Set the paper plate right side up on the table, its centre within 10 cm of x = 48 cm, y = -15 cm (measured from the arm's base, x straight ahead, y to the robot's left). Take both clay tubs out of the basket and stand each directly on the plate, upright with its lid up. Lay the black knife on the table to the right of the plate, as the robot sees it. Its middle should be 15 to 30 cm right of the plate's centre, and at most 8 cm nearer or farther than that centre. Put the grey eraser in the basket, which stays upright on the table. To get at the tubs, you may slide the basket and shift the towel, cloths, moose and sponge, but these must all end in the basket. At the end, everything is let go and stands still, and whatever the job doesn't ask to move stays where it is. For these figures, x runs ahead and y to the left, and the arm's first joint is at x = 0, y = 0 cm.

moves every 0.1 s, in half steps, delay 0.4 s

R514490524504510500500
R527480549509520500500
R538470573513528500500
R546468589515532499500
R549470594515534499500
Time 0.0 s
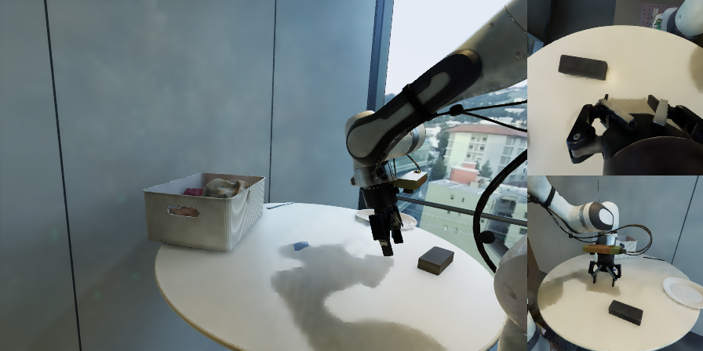C510 R584575401526594479434502425087e607462313

R549474594515534499500
R548478597514536497500
R549482599514536497500
R544486594514536497500
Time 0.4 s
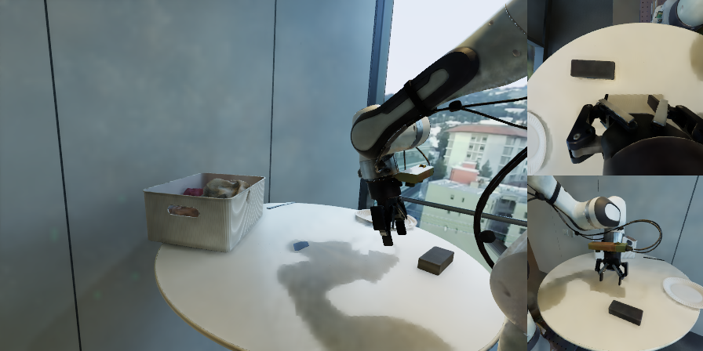C510 R590571410522596482424505435087e606461315

R545490596515536499500
R545492596515538499500
R540494590513536500500
R541498591514536502500
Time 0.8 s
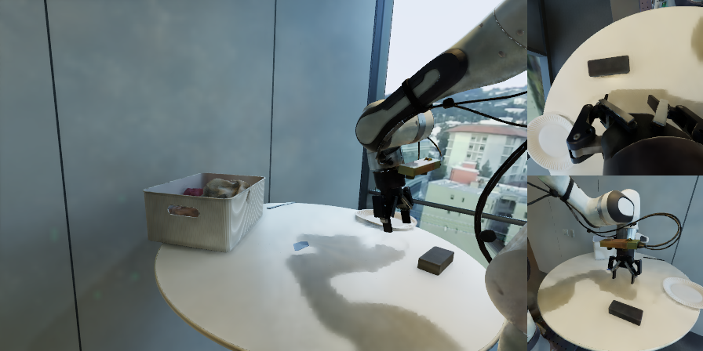C510 R597567422520597486415510449087e604461321

R541502596514538502500
R541504591514536502500
R542506595513536500500
R543508597514538502500
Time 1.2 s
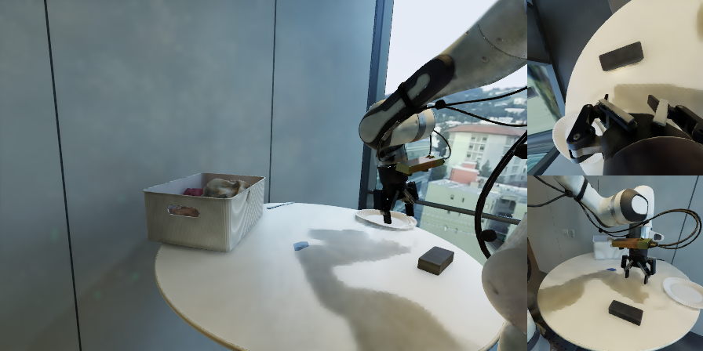C510 R604566436518598491407514467087e601461329

R542508593513536500500
R543508597513536500500
R546508598516538501500
R542508595516536501500
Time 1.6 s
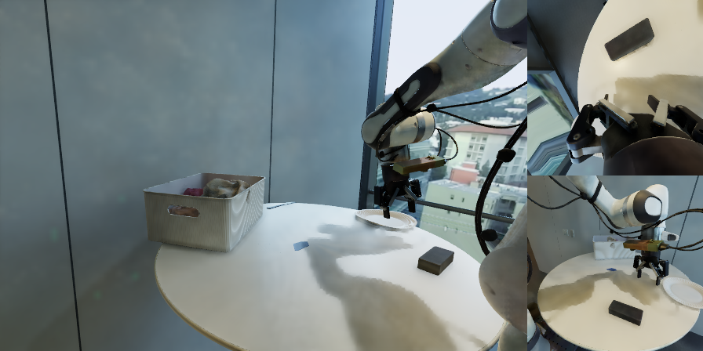C510 R611567448516599495403515484087e599462337

R545508596516536501500
R546508598515536499500
R544506594513536500500
R546508598513536500500
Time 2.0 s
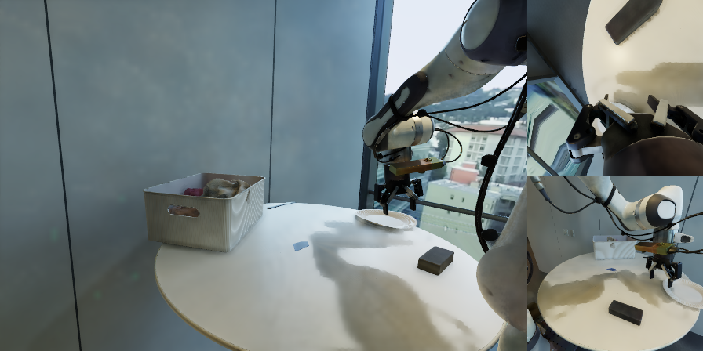C510 R616568458516599499401516500087e597464345

R548508601516536501500
R548508597515534499500
R549510599515536499500
R550508600515536499500
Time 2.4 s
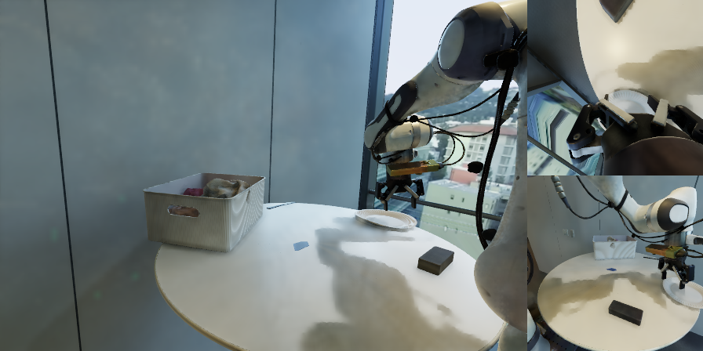C510 R622568470515599504403515517087e595467354

R548508597515534499500
R550508600515536499500
R550510602516536501500
R549508599516534501500
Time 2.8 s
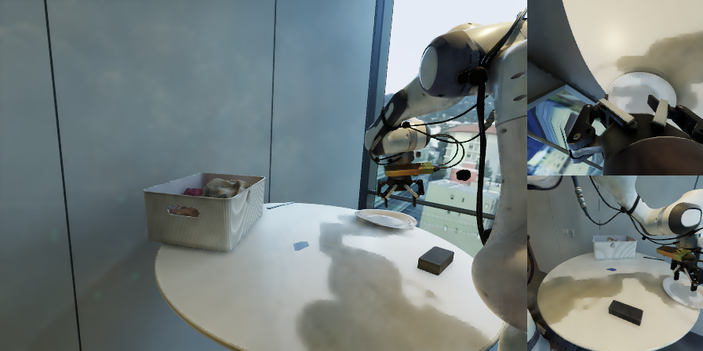C510 R629569482516598509407512534087e594472363

R550510600515536499500
R550508600515536499500
R545508596515534499500
R535508574511524499500
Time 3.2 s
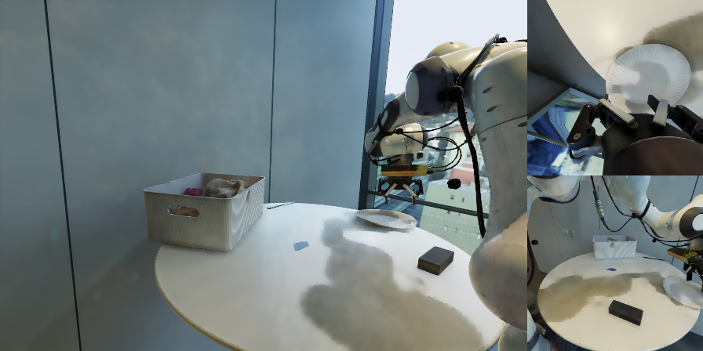C510 R637570495518597514415508552087e594479373

R529508564509520500500
R526504556507518501500
R525502550507518501500
R522502545505516502500
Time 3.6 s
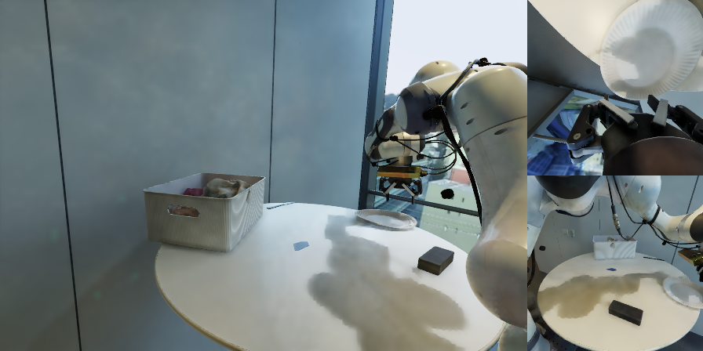C510 R642571506520596517423505563087e594486380

R518502536503514501500
R515502530501514502500
R511502528501512502500
R511502526501512502500
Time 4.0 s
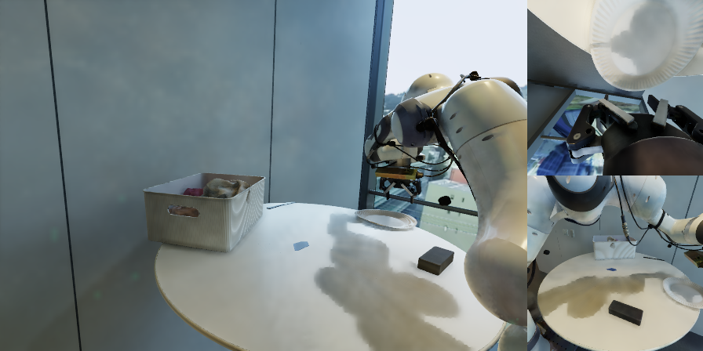C510 R646572513522595520428502569087e596492386

R512504525503510501500
R511504522501510502500
R508504516501508502500
R505502511
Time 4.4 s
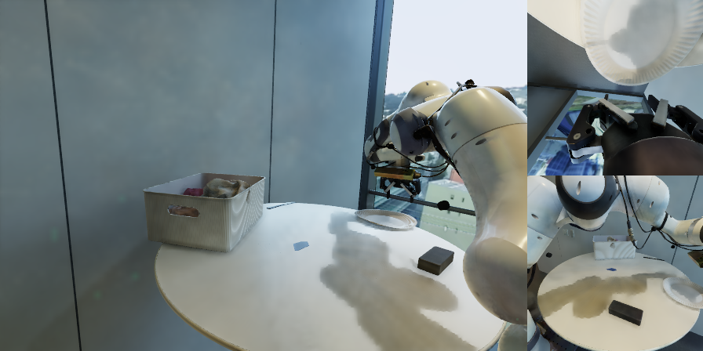C510 R647572516523595520431501572087e596495388

R504502507
R502500504
hold
hold
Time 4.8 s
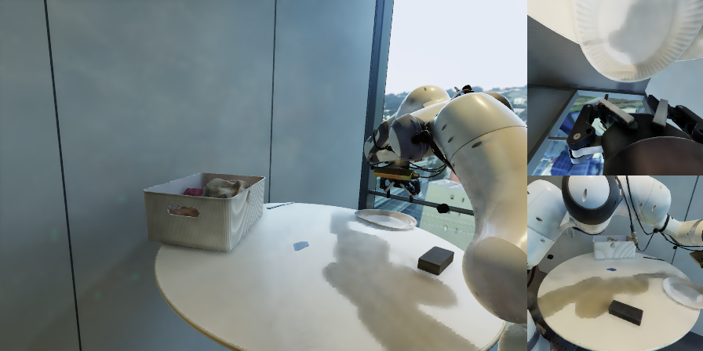C510 R648572518523595521433500574087e597497390

hold
hold
hold
hold
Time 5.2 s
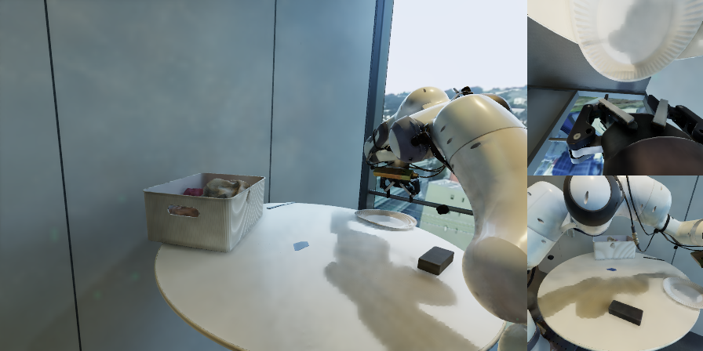C510 R648572518523595521434500575087e597498390

hold
hold
hold
R504526513500498500500
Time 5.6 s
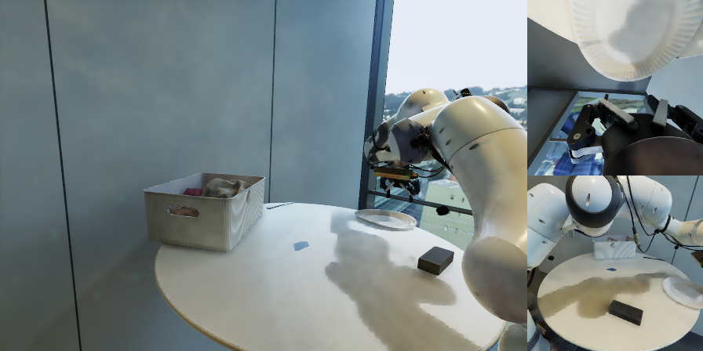C510 R648573519523595520434500575087e598499391

R509552527500496500500
R510556529
R507570528
R503576525
R486558507503494501500
R471538490504494500500
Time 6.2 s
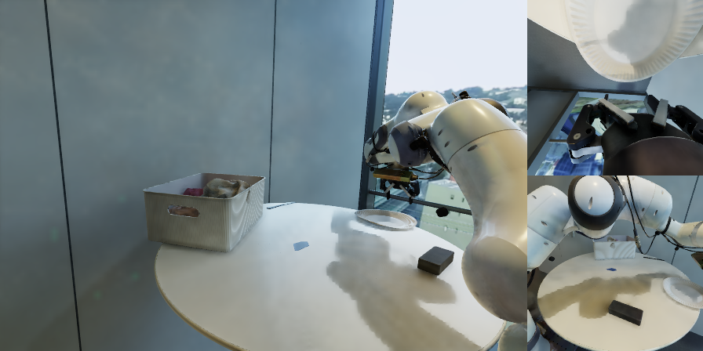C510 R649577520523595519435500576087e598502392

R454516474504496500500
R440502456
R428492435
R423486417
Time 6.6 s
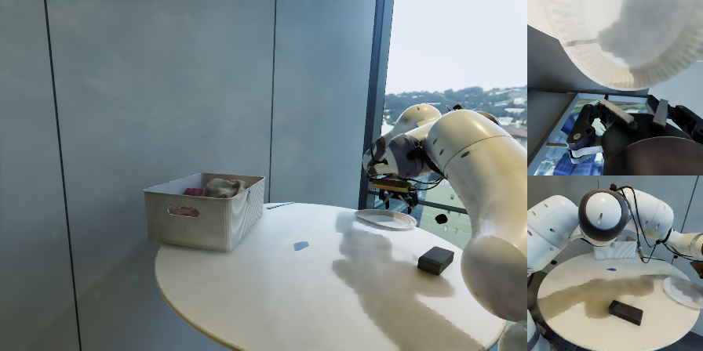C510 R649587521523595519434501575087e598506394

R430486412
R429490406
R427492402
R432494407
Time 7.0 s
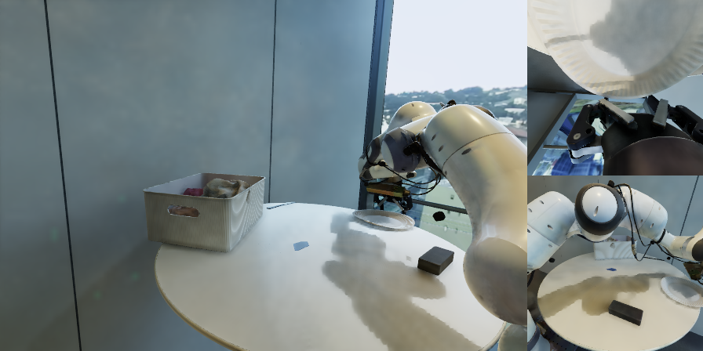C510 R641589518522595520434500575087e593501392

R428494404
R425494403
R429494406
R426494405
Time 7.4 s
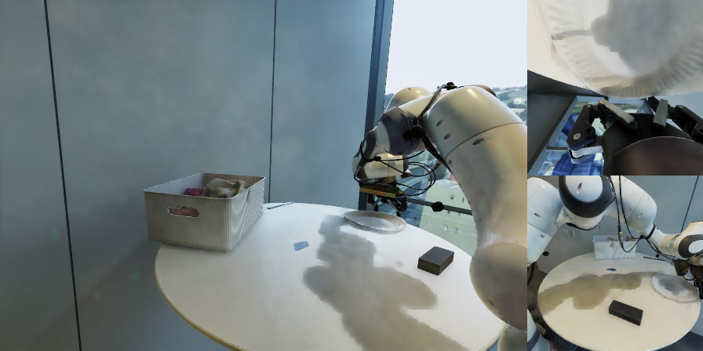C510 R631588509522595520434500575087e587492385

R425494403
R430494408502494499500
R427494407503494501500
R424494406503494501500
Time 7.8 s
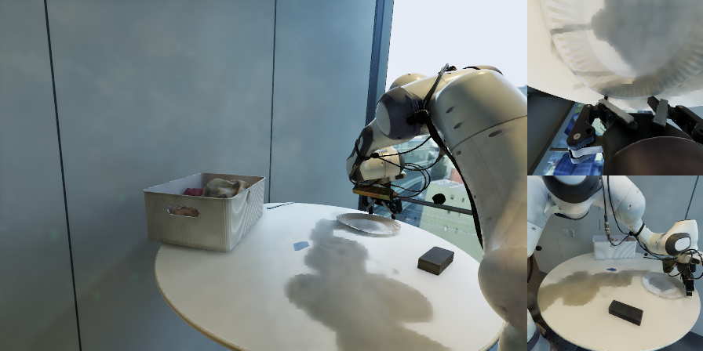C510 R620588499523595519435501576087e583484377

R427496411503494501500
R424496410503494501500
R422496409503494501500
R426496414503494501500
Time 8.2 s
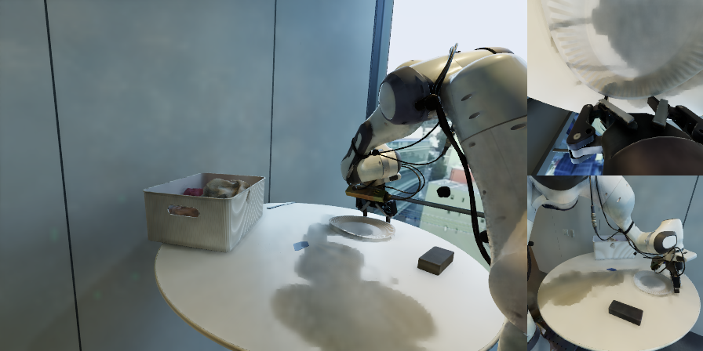C510 R612587491523595519435501576087e581478370

R423496411504492503500
R422496409504492503500
R426496414504492503500
R423496411504492503500
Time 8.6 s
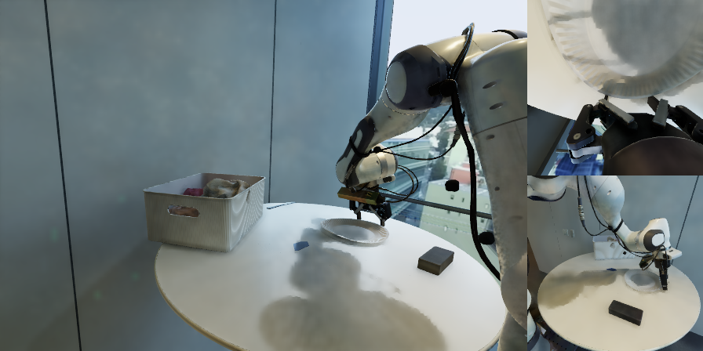C510 R602587482524595518435502576087e581473363

R424496413504492503500
R427496416504492503500
R446496431502492504500
R453496436502492504500
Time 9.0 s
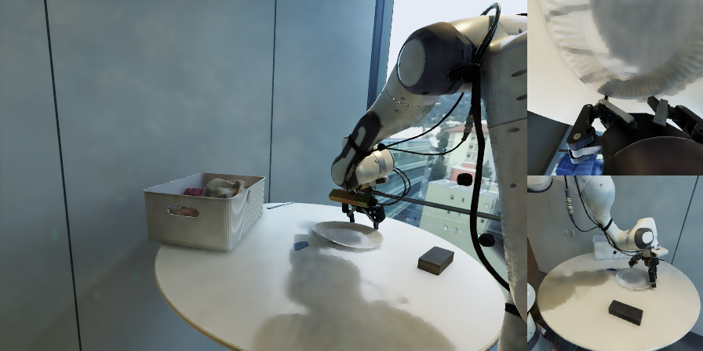C510 R593587473525595518435502576087e582469356

R460496442502494504500
R461498443502494504500
R460498446501492502500
R464498449501492502500
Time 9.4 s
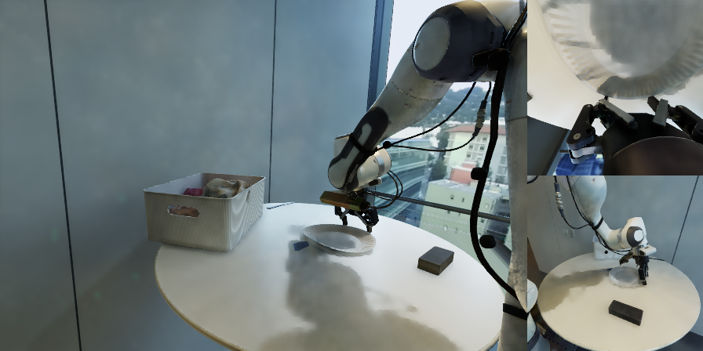C510 R585587466524595519435501576087e584467351

R465496452501492502500
R468496453499492503500
R469496455499492503500
R470496457500492500500
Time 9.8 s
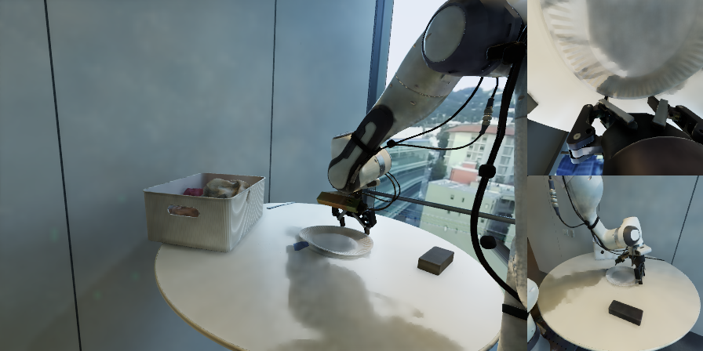C510 R581587462524595520435500576087e586466349

R472496458500492500500
R477498462500492500500
R480498465500492500500
R485496470500492500500
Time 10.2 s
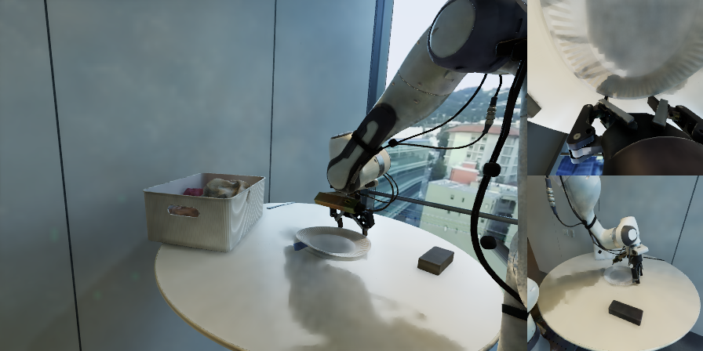C510 R579587460523595520435500576087e586465347

R485496470501492502500
R485496470501492502500
R485496470501492502500
R485496474501494502500
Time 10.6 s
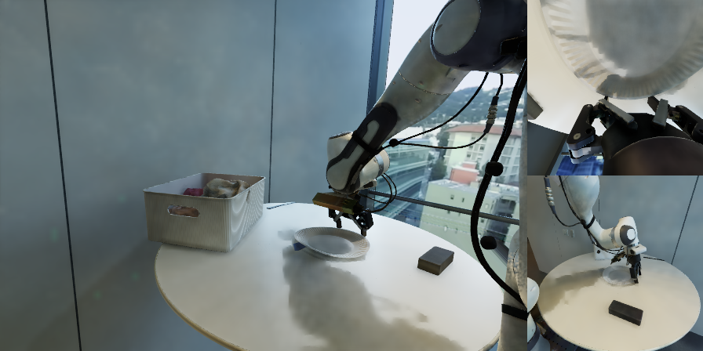C510 R578587459524595520435500576087e587465347

R489496483
R494498492
hold
R500502504
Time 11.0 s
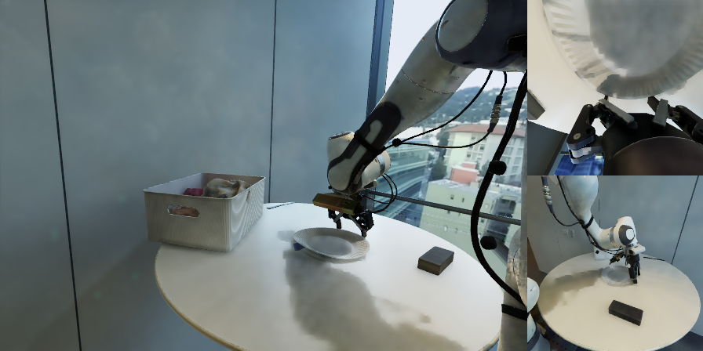C510 R577587456523595520434501575087e588464345

R501502506
R501504506
R501504506
R501504506
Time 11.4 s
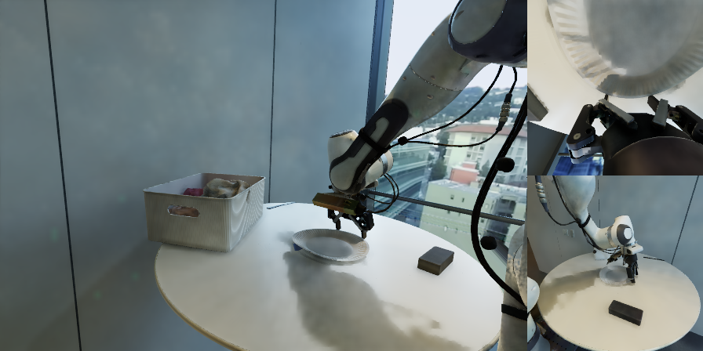C510 R576586454522595520433500574087e590463344

R501504506
R501504506
R501504506
R501504506
R501502506
R503500505
R503498505
R502496504
R502496504
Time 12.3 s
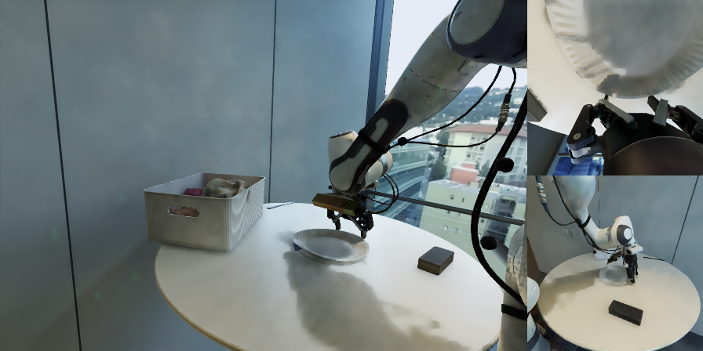C510 R576587455522595521433500574087e590464344

hold
hold
hold
hold
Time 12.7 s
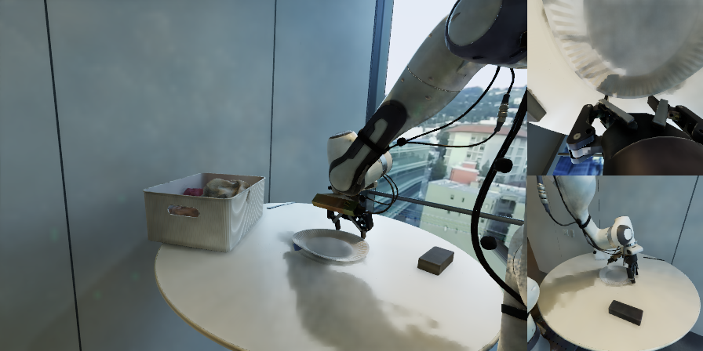C510 R576587455522595521433499574087e590464344

R504456504
R504410509
R472382503496494502500
R437370486495486507500
R412390470492480511500
R402416459490480512500
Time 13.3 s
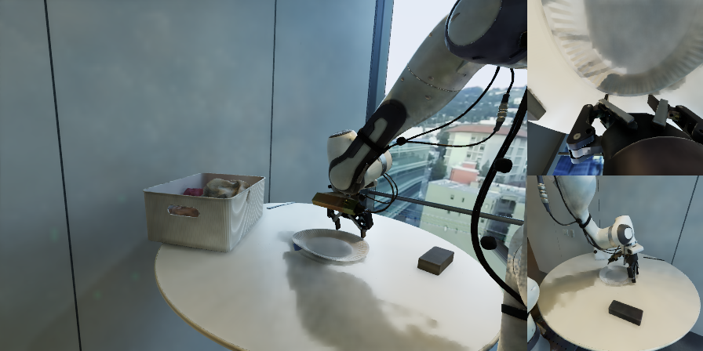C510 R576581458524595521434500575087e591463342

R403438457490482512500
R429462464489486510500
R430464466489486510500
R427460465489486510500
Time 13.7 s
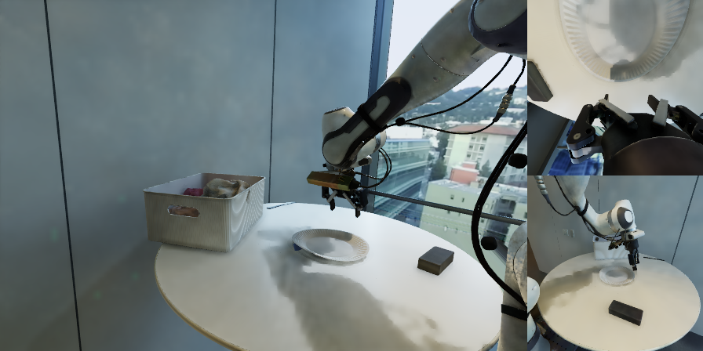C510 R567566458521595523430498571087e594462339

R415452464489484510500
R431460465491486509500
R429458464489486510500
R424458464489486510500
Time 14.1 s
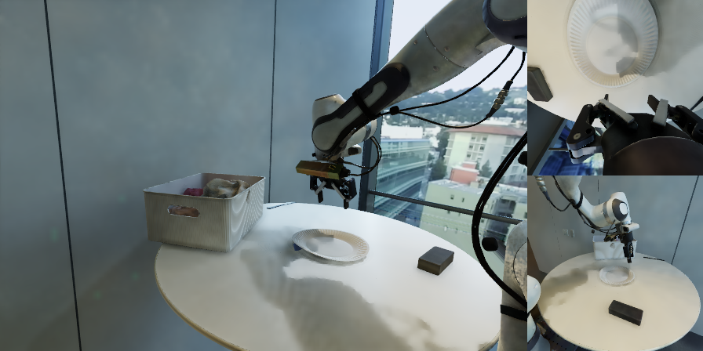C510 R557561455517596522426497568087e595462337

R414452462487484511500
R430462466489486510500
R428464467489486510500
R423466467489484510500
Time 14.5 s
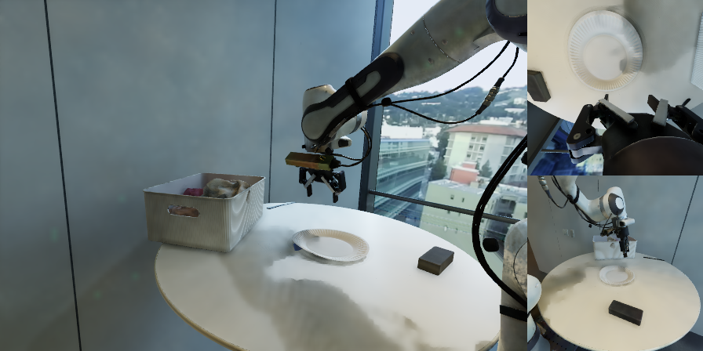C510 R547555453514597522423497564087e594462337

R411462464489484510500
R427470469490486507500
R421474472490486507500
R417478472490484507500
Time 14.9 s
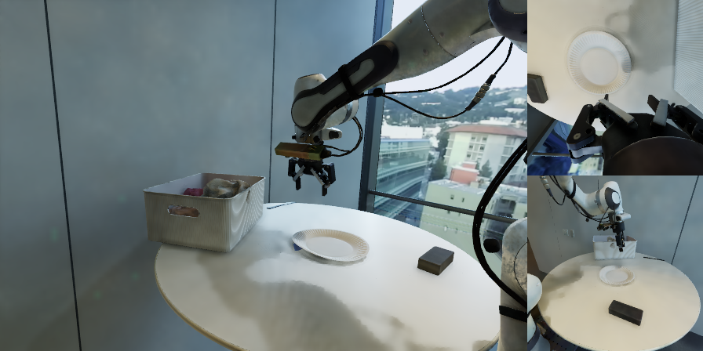C510 R537550451509597521420495560087e593462336

R405476471488484508500
R422482474489486505500
R419484475489486505500
R413486474489484505500
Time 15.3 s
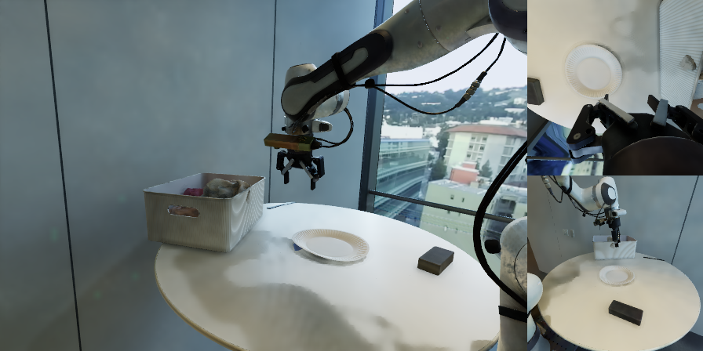C510 R527545448505598520418493556087e591462336

R401484471488482508500
R421488475489486505500
R419490475489486505500
R413492474490484507500
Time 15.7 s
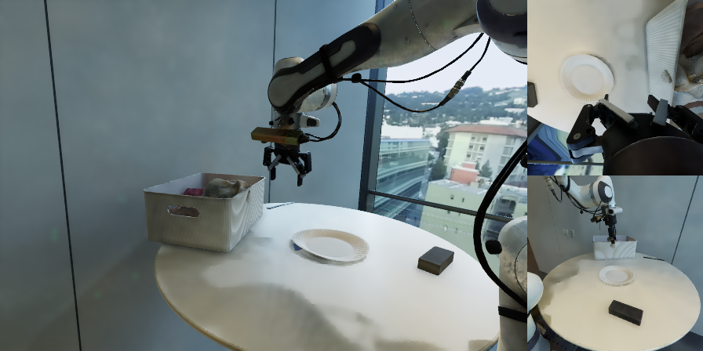C510 R516542445502598518415492552087e587462338

R401490471488482508500
R421494475489486505500
R416496475489486505500
R412498475490484507500
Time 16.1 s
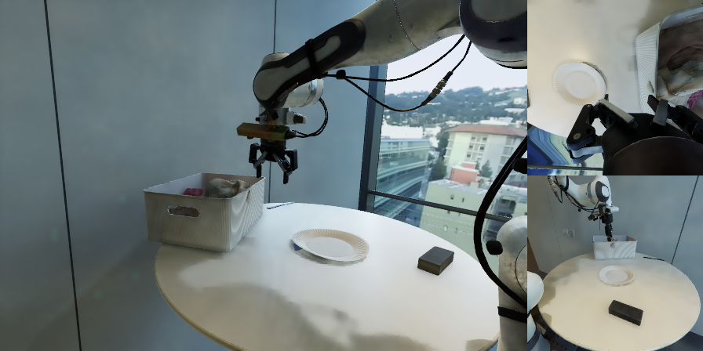C510 R505540443499599517413491548087e582463339

R399500472490482507500
R420500473490486507500
R415500473489486505500
R411500473490484507500
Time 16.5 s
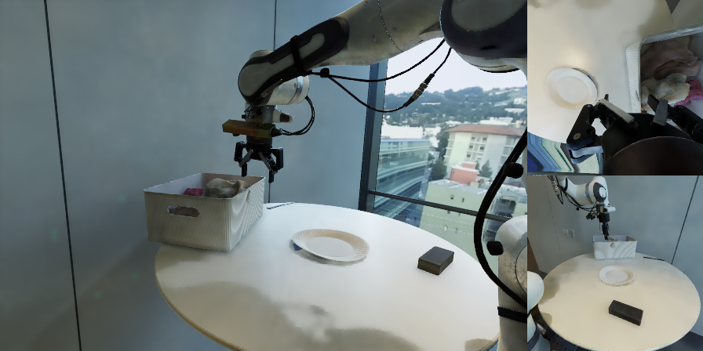C510 R493540441495599515411489544087e576465341

R399498472490482507500
R419498475492486506500
R416500475491486504500
R411500473489484505500
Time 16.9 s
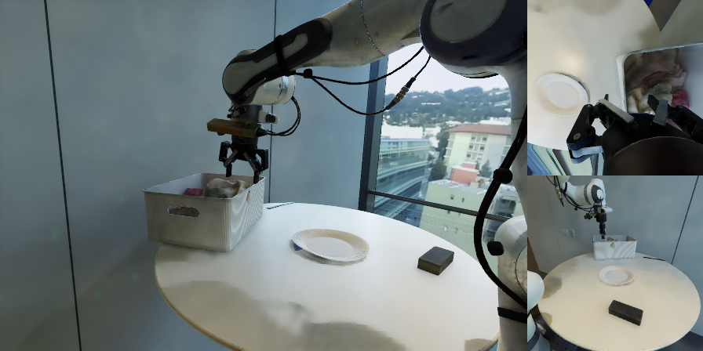C510 R482540439492599513409487540087e570467343

R404498472490482507500
R419500475490484507500
R426500476492486506500
R434500479491488504500
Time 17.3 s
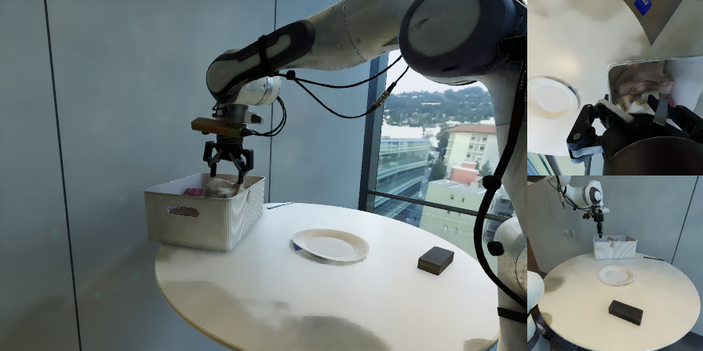C510 R471540437489599511408486535087e564470345

R440496478491488504500
R445496478491488504500
R452496479491488504500
R459498480491490504500
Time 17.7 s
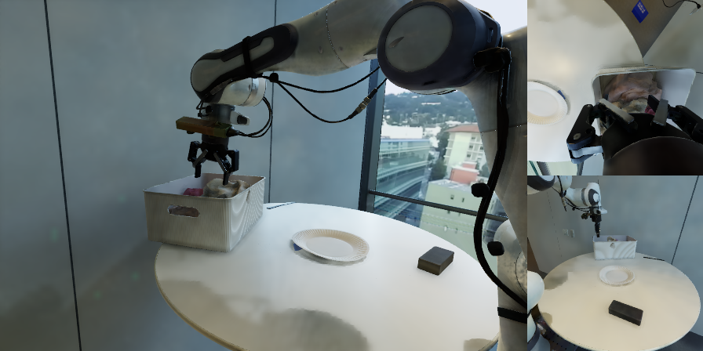C510 R461541435487599510406484532087e559474347

R463498480491490504500
R466498481491490504500
R466498481491490504500
R466496481491490504500
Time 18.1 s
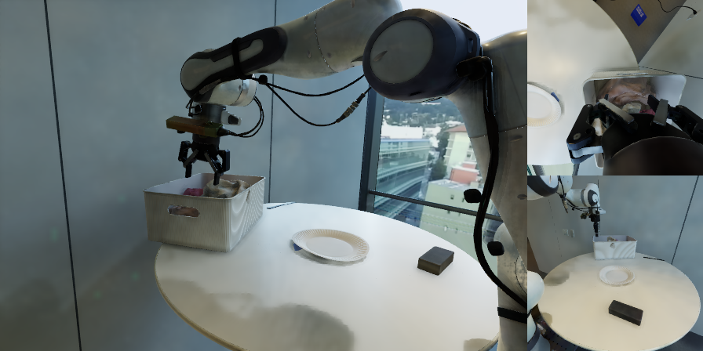C510 R455541434486599508406484529087e555476349

R473496482493492504500
R479496484493492504500
R485498483493492504500
R487498482493494504500
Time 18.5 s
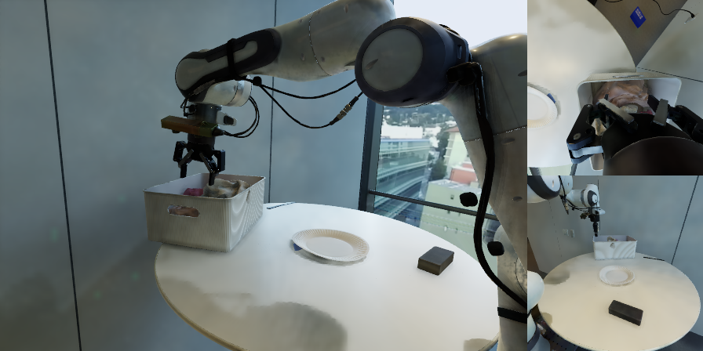C510 R452541433485599508405484528087e553478350

R488498481493494504500
R488496481493494504500
R490498485493494504500
R494498492495496503500
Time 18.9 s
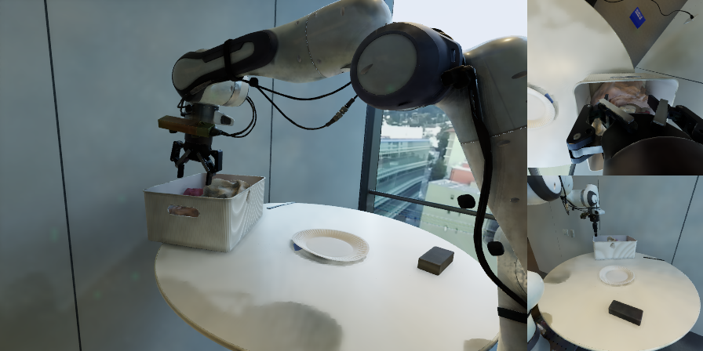C510 R451541433485599508405484528087e552479350

hold
hold
hold
hold
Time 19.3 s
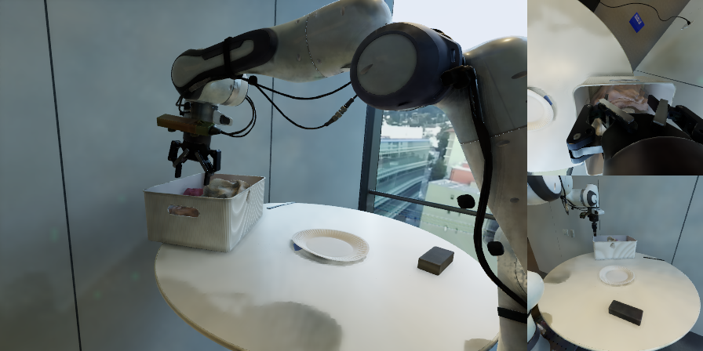C510 R449540431483599504405483526087e552479350

hold
hold
hold
R498528505
